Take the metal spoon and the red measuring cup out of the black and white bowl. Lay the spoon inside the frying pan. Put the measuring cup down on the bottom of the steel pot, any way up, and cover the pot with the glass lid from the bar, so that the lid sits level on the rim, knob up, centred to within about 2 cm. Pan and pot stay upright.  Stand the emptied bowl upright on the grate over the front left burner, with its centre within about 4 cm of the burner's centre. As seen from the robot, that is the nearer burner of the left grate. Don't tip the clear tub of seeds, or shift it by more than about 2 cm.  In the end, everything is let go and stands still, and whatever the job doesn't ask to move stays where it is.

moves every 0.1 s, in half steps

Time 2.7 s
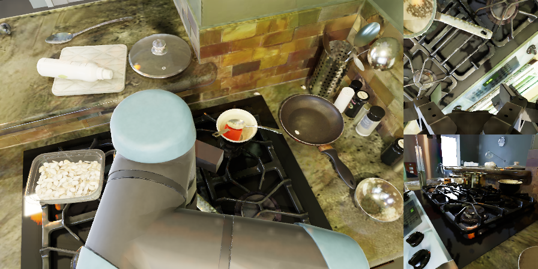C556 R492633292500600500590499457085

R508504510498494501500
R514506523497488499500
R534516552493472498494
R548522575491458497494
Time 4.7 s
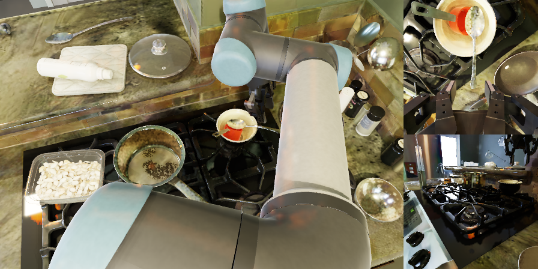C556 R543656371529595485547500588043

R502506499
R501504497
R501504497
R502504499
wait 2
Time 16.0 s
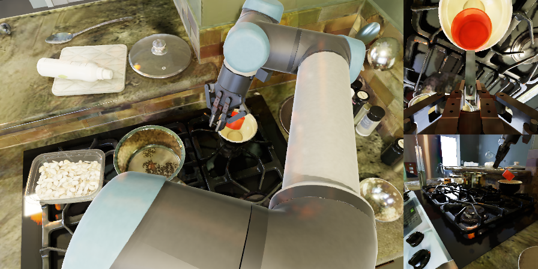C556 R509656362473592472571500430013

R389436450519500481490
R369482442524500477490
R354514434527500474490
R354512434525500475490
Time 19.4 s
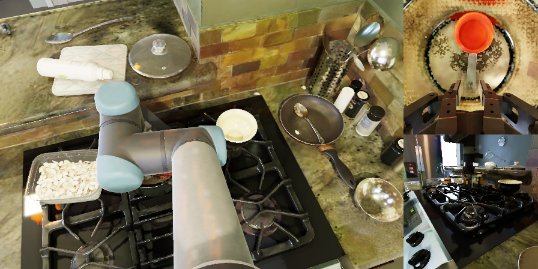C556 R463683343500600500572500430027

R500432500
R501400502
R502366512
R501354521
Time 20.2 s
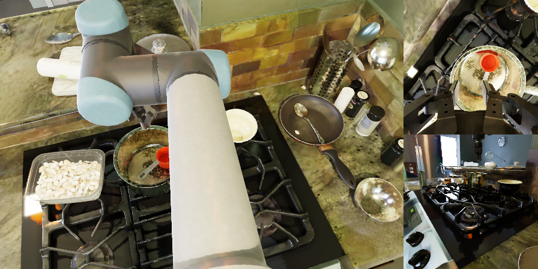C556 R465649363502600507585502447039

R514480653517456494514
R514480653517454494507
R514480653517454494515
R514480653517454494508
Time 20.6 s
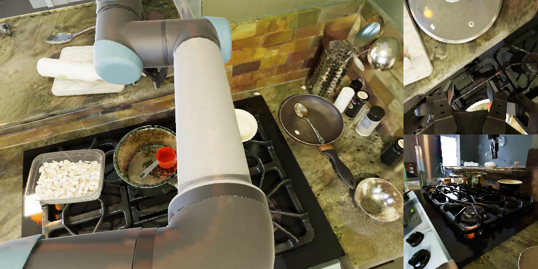C556 R467645391501598518597504475053

R514480653517456494515
R515482655517454494508
R513484641515458495513
R512486627513462496506
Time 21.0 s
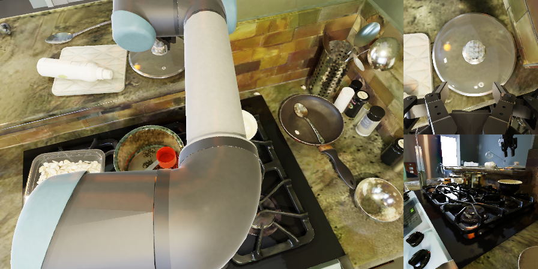C556 R469642418498596528600501503067

R507490586508474498507
R507494559506484498500
R504498524502494499500
R504498511
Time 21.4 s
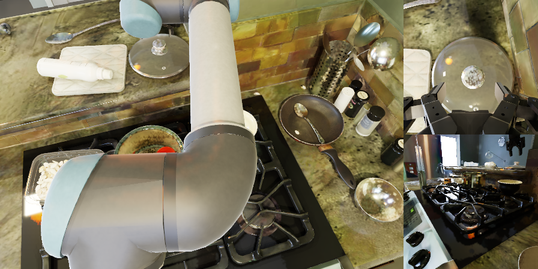C556 R469641428496595531599500513072

hold
R503498501
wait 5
R504514507
R507528515503500501500
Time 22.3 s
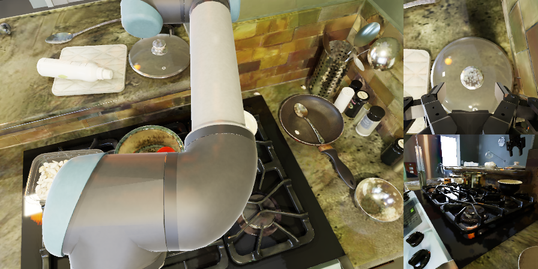C556 R470642429496595531599500513072

R505548522
R504558524
R500554519
R500542513
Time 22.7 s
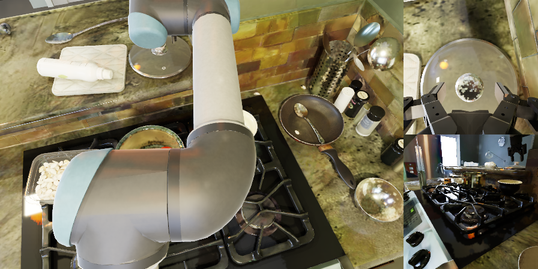C556 R471651433495595532599500513072

R497522505500500500492
R499512503500500500492
R499504498500500500485
R499504498500500500492
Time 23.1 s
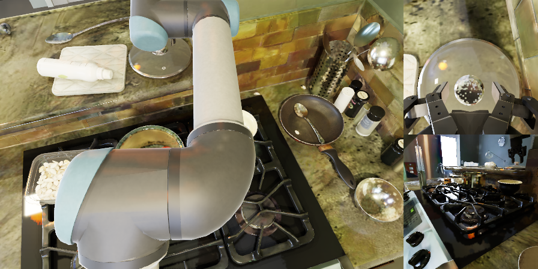C556 R471653433495594532599500513060

R497502499500500500460
R498498501500500500460
R499498498500500500461
R499500498500500500473
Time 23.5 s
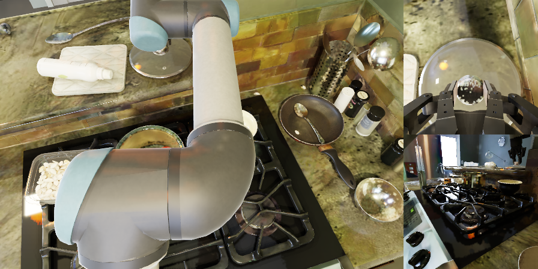C556 R471653433495594533599500513037

R499500498500500500480
R498500501500500500480
R500486500500500500480
R500472500
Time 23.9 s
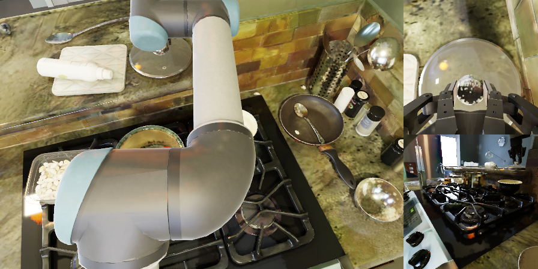C556 R471652433495595532599501513037

R499432496
R499400492
R497412440
R497444389
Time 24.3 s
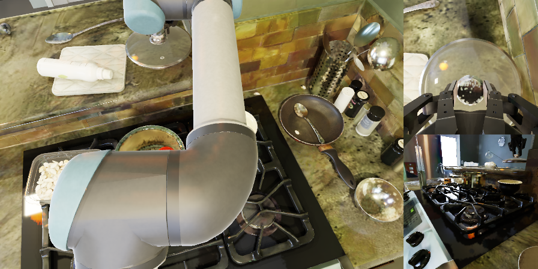C556 R471640427495595531599501513037

R497476349
R497484349
R494496348
R494496348
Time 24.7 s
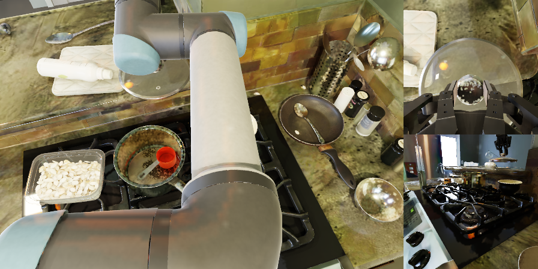C556 R470640399495595532599501513037

R494500348
R496502346
R497512349
R497520349
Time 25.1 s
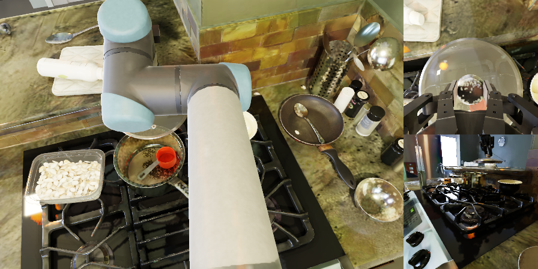C556 R470643371495595532599501513037

R498532370
R496540386
R497532425
R496522449
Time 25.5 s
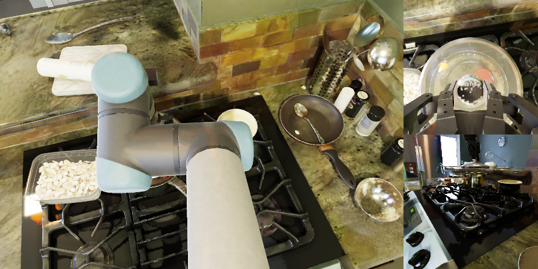C556 R469650352495595532599501513037

R498504482
R499498492
R500492500
R500492500
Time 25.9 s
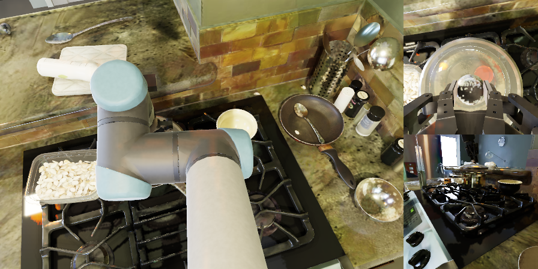C556 R469652350495595532599501513037

R500492500
R500496500
hold
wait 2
R496508501
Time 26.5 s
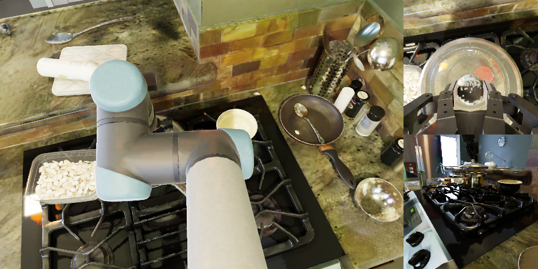C556 R469651350495594533599501513037

R495518504
R495530504
R497538503
R498536501
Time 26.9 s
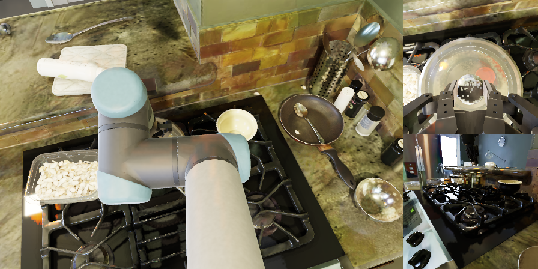C556 R469655351495594533599500513037

R500530500
R500518500
R500512500
R500506500497500499524
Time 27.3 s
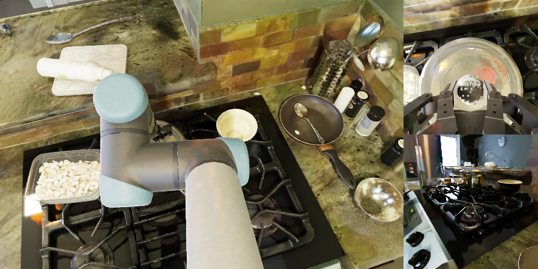C556 R469658351495594533599500513037

R500506500497500499524
R500504500498500501524
R498504501500500500516
R500504500
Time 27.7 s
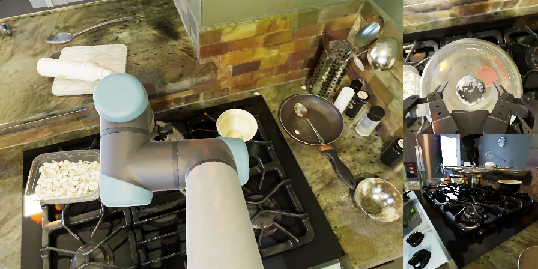C556 R468658351496594533599500513061

hold
hold
hold
R500488500
R500472500
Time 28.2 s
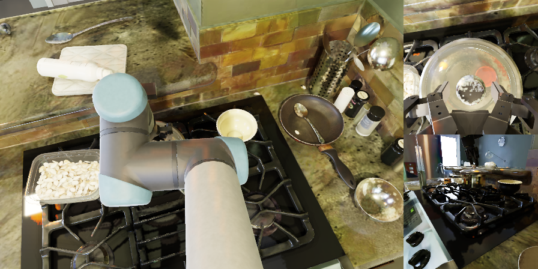C556 R469657351496595532599500513061

R517442507497500503500
R534420514
R582440532490500508495
R618476546485498511495
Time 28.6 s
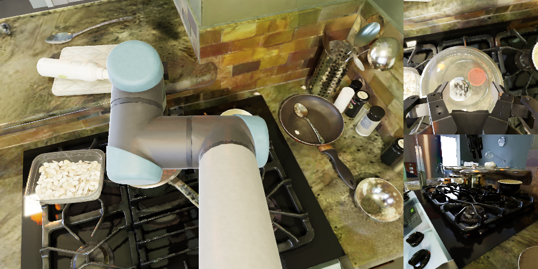C556 R478648354493596528599504513059

R645504556480498515493
R643506556482498514500
R643508556481498513494
R643510556481496513500
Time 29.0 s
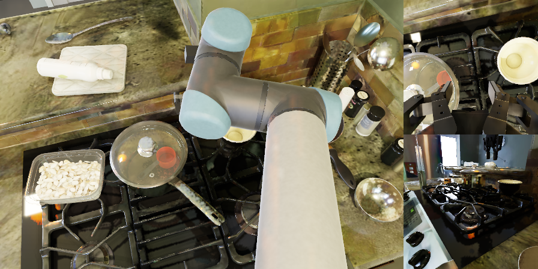C556 R501649363485597517598513513054

R643510556481496513493
R642510555482498514500
R642516555478498516493
R642524555474496517500
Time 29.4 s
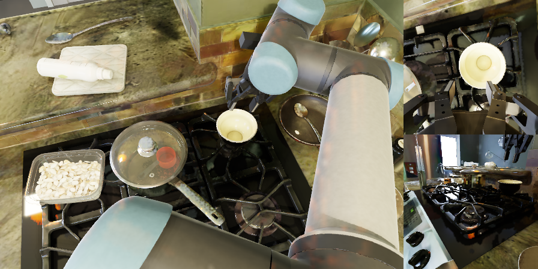C556 R530652374474597501596526512045

R613548543483498512500
R584568531493500504500
R540564514
R520548508
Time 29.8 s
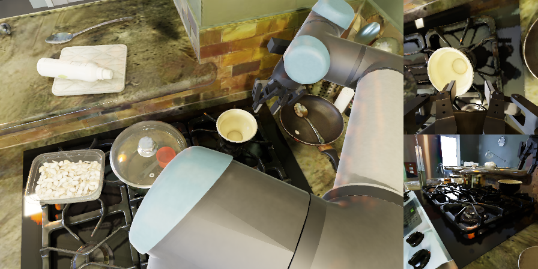C556 R543662379471596496595529511043

R503522501
R503510501
hold
hold
R497512499
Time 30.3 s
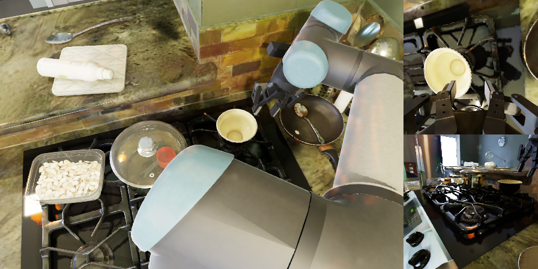C556 R544665379471596496595529511043

R494524500
R485552499500500500496
R477570499
R476568497
